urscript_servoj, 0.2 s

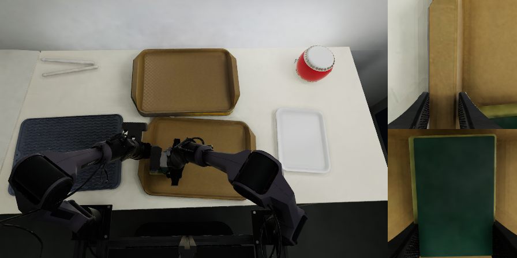R joints 49 119 -67 18 30 -47, 195 54 23, 2 26 -97, 100 0 2, 57. L joints -35 96 -35 11 18 -41, 244 159 39, 25 -10 -96, -2 -99 10, 27. Camera -12 -13 942, 36 -1 -93, 3 -100 2
servoj([0.8599, 2.0836, -1.1755, 0.3077, 0.5266, -0.8230]) # right
rq_move(110) # right
servoj([-0.6177, 1.6672, -0.6122, 0.1877, 0.3197, -0.7233]) # left
rq_move(186) # left

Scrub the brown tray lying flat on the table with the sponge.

servoj([0.9661, 2.0379, -1.0608, 0.2925, 0.4684, -0.7013]) # right
rq_move(216) # right
servoj([-0.6151, 1.6737, -0.6123, 0.1804, 0.3215, -0.7155]) # left
rq_move(255) # left
